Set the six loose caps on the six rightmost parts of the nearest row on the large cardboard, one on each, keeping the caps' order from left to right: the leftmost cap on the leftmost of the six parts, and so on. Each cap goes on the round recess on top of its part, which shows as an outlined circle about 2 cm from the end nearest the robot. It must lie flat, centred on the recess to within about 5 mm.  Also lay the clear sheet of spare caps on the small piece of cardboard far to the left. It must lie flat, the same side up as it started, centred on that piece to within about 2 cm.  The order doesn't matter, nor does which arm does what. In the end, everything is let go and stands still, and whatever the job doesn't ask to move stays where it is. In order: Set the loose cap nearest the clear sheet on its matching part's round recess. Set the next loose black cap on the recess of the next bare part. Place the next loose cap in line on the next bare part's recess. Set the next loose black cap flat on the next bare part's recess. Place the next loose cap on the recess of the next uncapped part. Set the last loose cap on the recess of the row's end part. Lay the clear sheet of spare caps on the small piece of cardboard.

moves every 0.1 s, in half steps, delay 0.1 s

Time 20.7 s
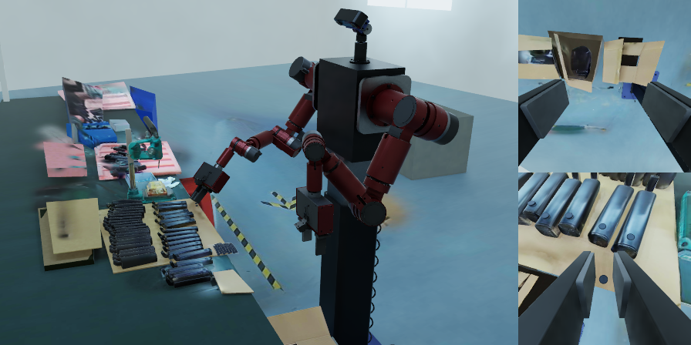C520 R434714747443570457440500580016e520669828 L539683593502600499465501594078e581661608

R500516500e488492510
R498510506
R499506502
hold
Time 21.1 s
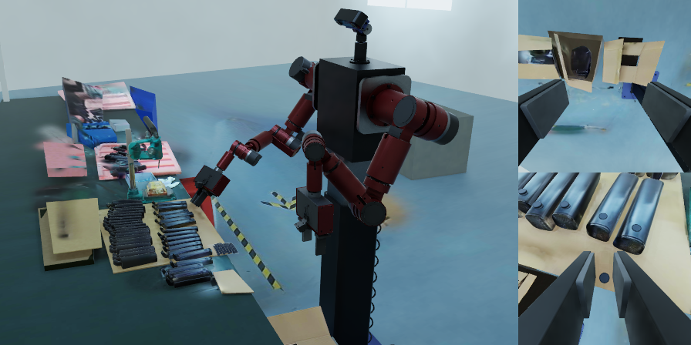C520 R434717747443570457440500580016e519668829 L539683593502600499465501594078e581661608

R500500500501500498492
R500500500501500498492
R501496498
R500494500
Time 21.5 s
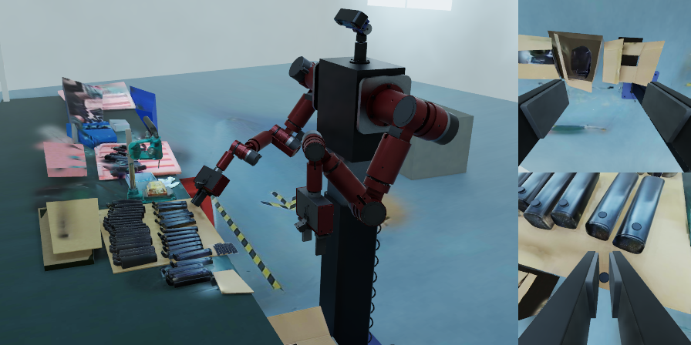C520 R434717747444571457440500580009e518668829 L539683593502600499465501594078e581661608

R498478499
R496462499
R470466476e462478486
R445474458e446468461
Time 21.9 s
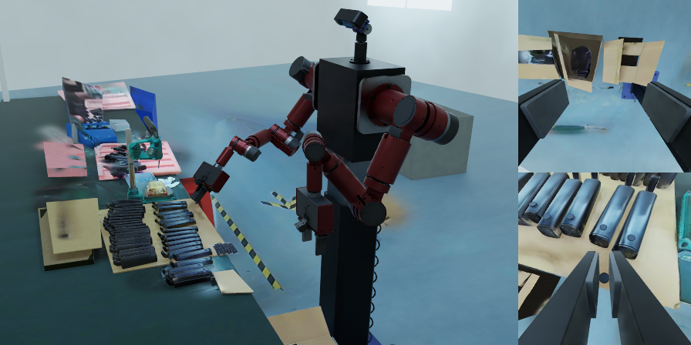C520 R433712746444571458440501580009e516667828 L539683593502600499465501594078e581661608

R449480464
R466490470
R484498486
R495498496
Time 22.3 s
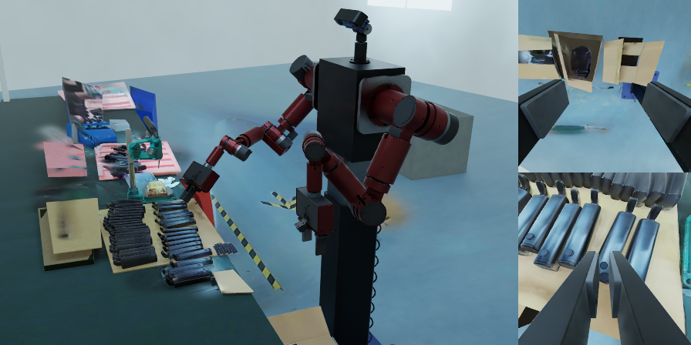C520 R424710740444571457440500580009e509662821 L539683593502600499465501594078e581661608

hold
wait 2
R494502493
R487504489
R489508490
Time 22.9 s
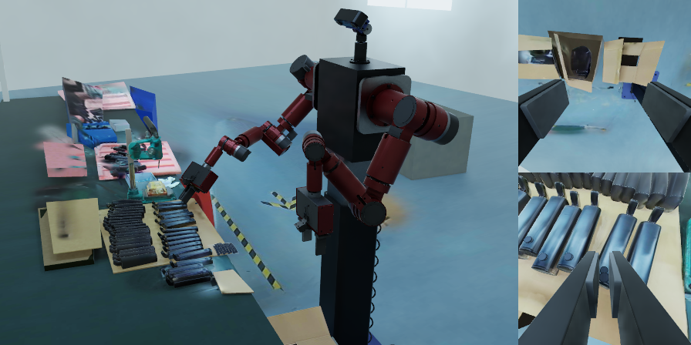C520 R423710738444571457440500580009e508662820 L539683593502600499465501594078e581661608

R492512493
R497510497
R501504498
R500502500500500500508
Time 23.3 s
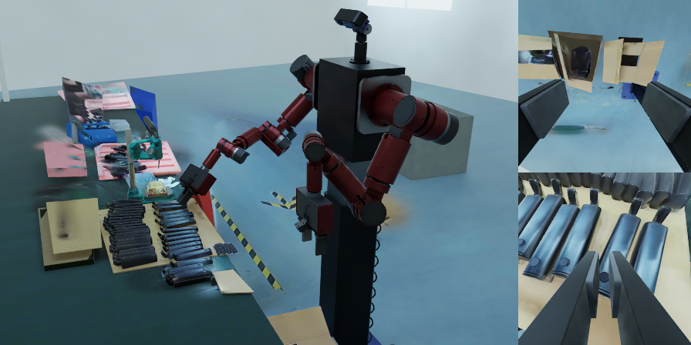C520 R422712737444571457440500580009e507661818 L539683593502600499465501594078e581661608

R500500500500500500508
R503490503e490494515
R506478507e490494522
R519486535
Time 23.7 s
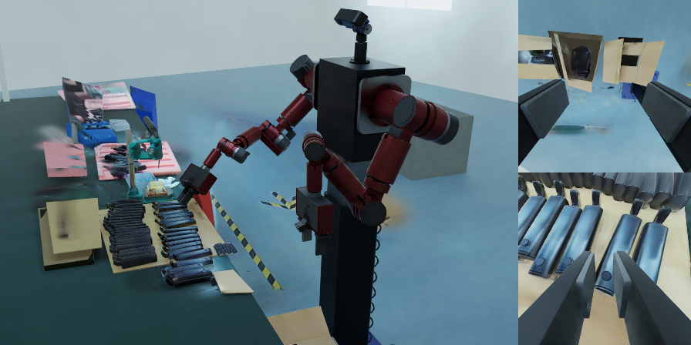C520 R423710737444571457440501580016e507661820 L539683593502600499465501594078e581661608

R536498554
R541510562
R538514563
R528512546
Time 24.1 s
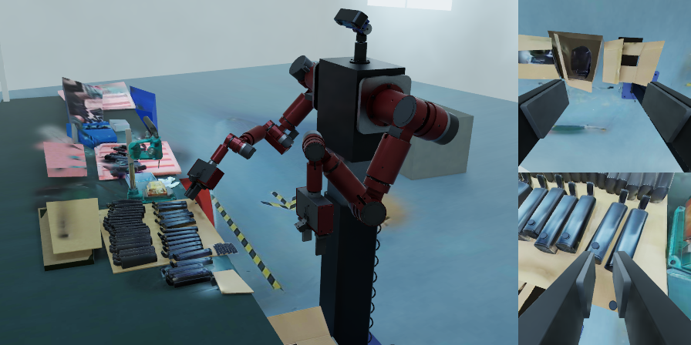C520 R430709748444571457440500580016e511664831 L539683593502600499465501594078e581661608

R519510530
R510506514
R503502503
hold
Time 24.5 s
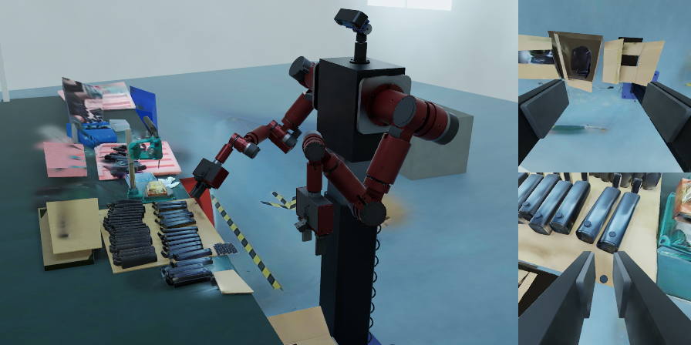C520 R433711753444571457440500580016e515665837 L539683593502600499465501594078e581661608

hold
R498512499
R499522497
R503524499
R502524501
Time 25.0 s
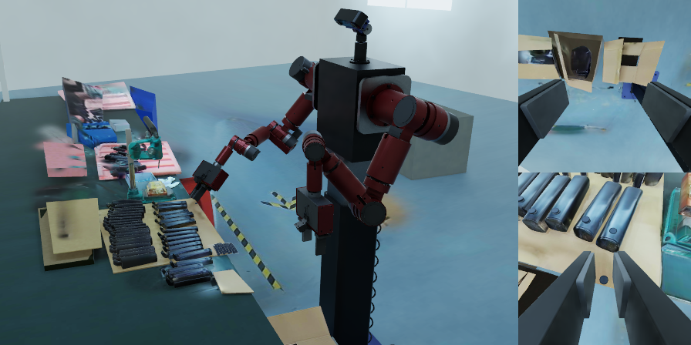C520 R433714753444571457440500580016e515666836 L539683593502600499465501594078e581661608

R500518500
R500512500
R502506501
hold
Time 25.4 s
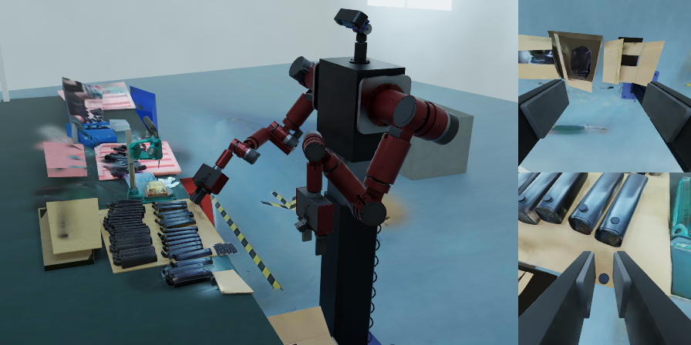C520 R433717753444571457440500580016e516666835 L539683593502600499465501594078e581661608

R500500500500500500492
R500500500500500500492
R500498500
R500494500
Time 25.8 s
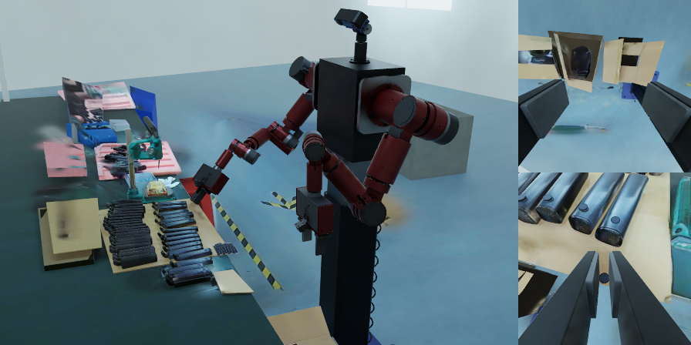C520 R433717753444571457440500580009e516666836 L539683593502600499465501594078e581661608

R498478499
R498464499
R470464489
R442470478
